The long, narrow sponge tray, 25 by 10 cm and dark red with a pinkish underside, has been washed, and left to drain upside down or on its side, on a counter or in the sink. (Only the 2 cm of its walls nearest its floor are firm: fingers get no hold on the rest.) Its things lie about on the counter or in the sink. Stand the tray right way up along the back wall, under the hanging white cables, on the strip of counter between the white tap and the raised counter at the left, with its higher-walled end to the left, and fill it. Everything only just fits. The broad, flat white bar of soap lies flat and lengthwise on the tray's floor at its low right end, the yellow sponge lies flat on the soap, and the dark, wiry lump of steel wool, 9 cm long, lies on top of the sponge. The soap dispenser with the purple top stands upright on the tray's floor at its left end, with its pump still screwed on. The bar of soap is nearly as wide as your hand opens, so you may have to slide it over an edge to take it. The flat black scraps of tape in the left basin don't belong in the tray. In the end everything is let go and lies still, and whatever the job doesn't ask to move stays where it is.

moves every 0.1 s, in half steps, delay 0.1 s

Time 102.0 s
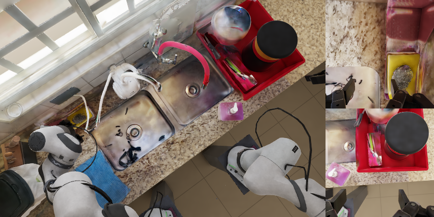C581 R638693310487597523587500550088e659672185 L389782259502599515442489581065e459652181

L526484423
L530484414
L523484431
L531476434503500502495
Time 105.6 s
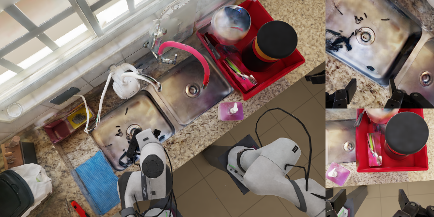C581 R638693310487597523587500550088e659672185 L487759250495597525536479591060e497637131

L593482559505536511500
L592484561503536509500
L596486561503536509500
L598488562503536509500
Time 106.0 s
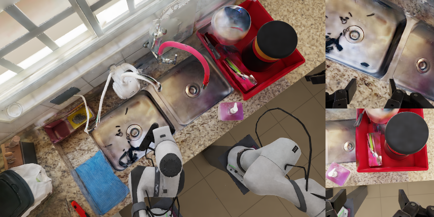C581 R638693310487597523587500550088e659672185 L499756253494596528553480582060e498637132

L598490562502536508500
L600490563503536507500
L604490564503536507500
L602490563503536507500
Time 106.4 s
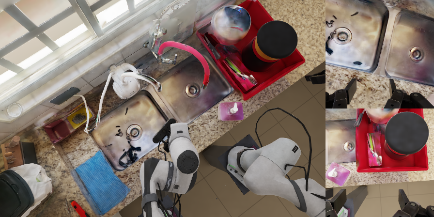C581 R638693310487597523587500550088e659672185 L512755258494595530568482571060e499637136

L605490562503536507500
L607490564503538507500
L605490562501536506500
L608490562501536506500
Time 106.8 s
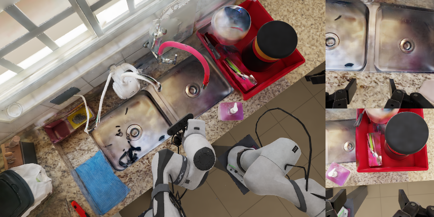C581 R638693310487597523587500550088e659672185 L525753263494594532581485557060e499637142

L608490562500536507500
L606492561500534507500
L607492559500534507500
L609492557498536506500
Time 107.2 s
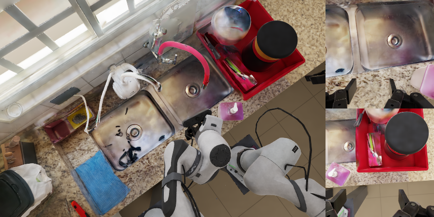C581 R638693310487597523587500550088e659672185 L538752268496594535590489541060e499637149

L604492557498534506500
L606490558497534508500
L607490559499534509500
L606490558499534509500
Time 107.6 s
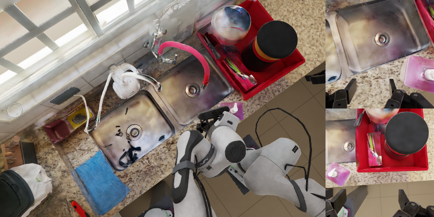C581 R638693310487597523587500550088e659672185 L551751272498593537597493524060e499638157

L610496556498530506500
L612500553498528506500
L609502550499526504500
L590504545498518503500
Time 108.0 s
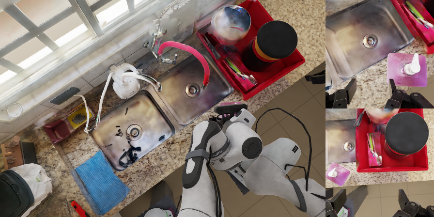C581 R638693310487597523587500550088e659672185 L565750276499593538600498507060e499640166

L578508539497512501500
L567510536497506501500
L561510532
L557508530500500500500
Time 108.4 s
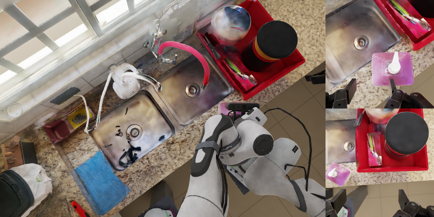C581 R638693310487597523587500550088e659672185 L575751277501593537600500499060e501643173

L550506530
L541504528
L536504529501496498500
L533504530
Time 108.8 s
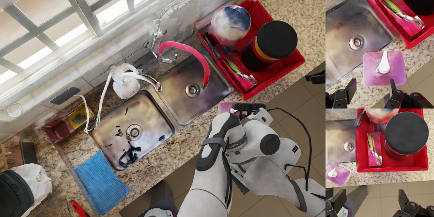C581 R638693310487597523587500550088e659672185 L580753277501593537600500496060e502644177

L531504529
L531504529
L527502528
L521500529
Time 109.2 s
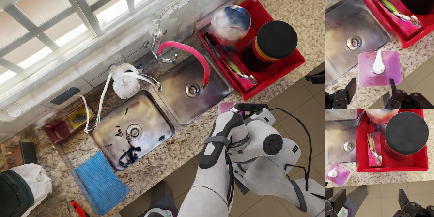C581 R638693310487597523587500550088e659672185 L583753277501593537600500496060e503645179

L514498529
L511498530
L508498530
L510498528
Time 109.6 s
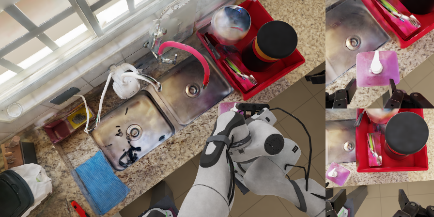C581 R638693310487597523587500550088e659672185 L584754278501593537600500496060e503646180

L512498525
L511500520
L506500512
L504498505
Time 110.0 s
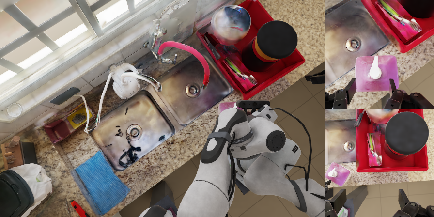C581 R638693310487597523587500550088e659672185 L585754281501593537600500499060e503647182

hold
L498496496
L498496496
L496496495
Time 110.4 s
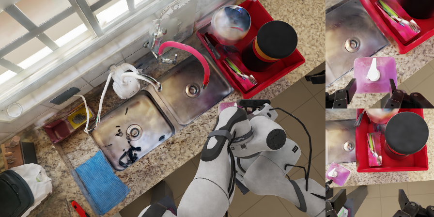C581 R638693310487597523587500550088e659672185 L586754281501593537600499499060e504648183

L495496497
L495496497
L495496497
L495496497
L495498497
L495498497
L495500497
L495502497
L496502495
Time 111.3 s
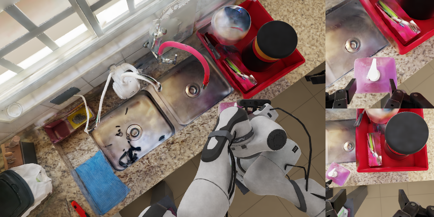C581 R638693310487597523587500550088e659672185 L586753281501593537600499499060e504648183

L496502495
L497502498
hold
hold
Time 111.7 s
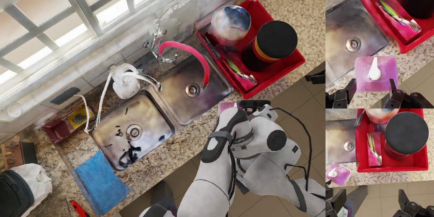C581 R638693310487597523587500550088e659672185 L585753281500593537600500499060e504648182

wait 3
L503528509498502499500
L505558518
L507566522
L514584529
